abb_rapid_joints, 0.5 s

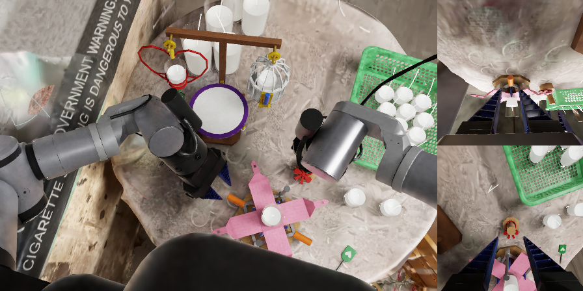R joints -82 -47 90 -93 -68 65 7, 416 -150 113, 24 -10 -97, -39 -92 0, 57. L joints -42 43 -51 -92 81 64 -25, 300 41 78, -13 -48 -87, 96 -27 1, 39. Camera 138 7 914, 30 9 -95, 27 -96 0
T_ROB_R: MoveAbsJ [-82.4,-46.7,89.8,-92.6,-68.1,64.9,6.6], vmax, fine, tool0;
T_ROB_R: g_MoveTo 57.1;
T_ROB_L: MoveAbsJ [-41.6,43.1,-51.1,-91.6,80.7,64.4,-25.1], vmax, fine, tool0;
T_ROB_L: g_MoveTo 39.1;

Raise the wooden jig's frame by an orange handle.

T_ROB_R: MoveAbsJ [-81.4,-45.7,90.2,-90.8,-67.2,63.8,6.2], vmax, fine, tool0;
T_ROB_R: g_MoveTo 56.3;
T_ROB_L: MoveAbsJ [-40.9,41.3,-51.9,-90.1,79.1,62.8,-26.3], vmax, fine, tool0;
T_ROB_L: g_MoveTo 39.8;
